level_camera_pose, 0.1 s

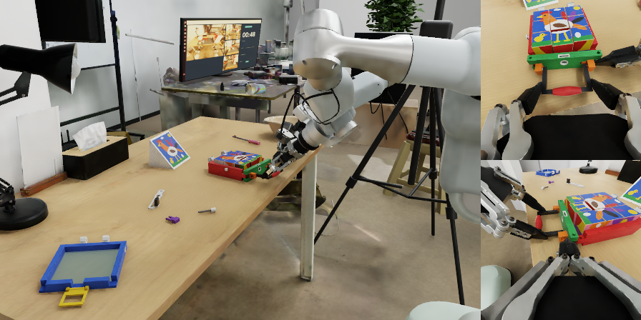R 104 462 1262, -63 50 -60, -69 0 73, 0. L 95 467 1187, -55 73 40, 59 -1 81, 87. Camera 484, 0 33 94, 100 0 0
R526616565437550440431500573000 L524617547445573540559499581087

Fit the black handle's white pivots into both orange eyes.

R525616566438550439430500571000 L524617547444573539557499582076
